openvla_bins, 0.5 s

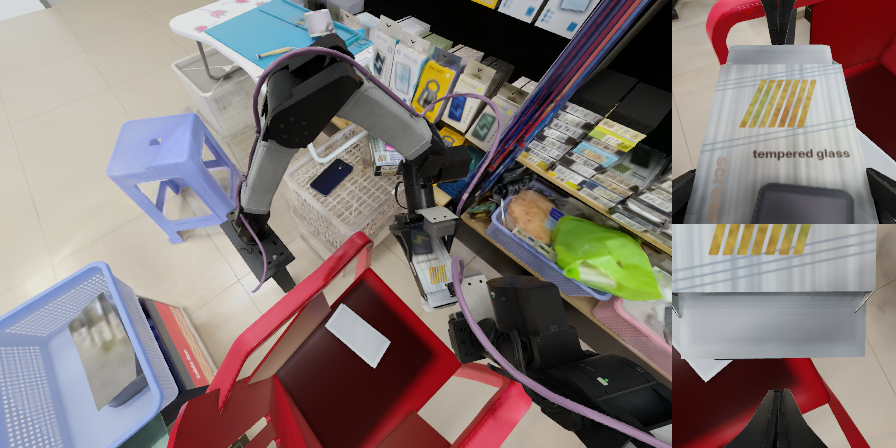R 230 184 467, -7 9 99, 98 -19 9, 0. L 197 59 520, 17 98 8, -98 18 -12, 80. Camera 1044, 0 -47 -88

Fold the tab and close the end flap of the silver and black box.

124 114 139 128 128 129 0 128 128 128 128 128 128 217
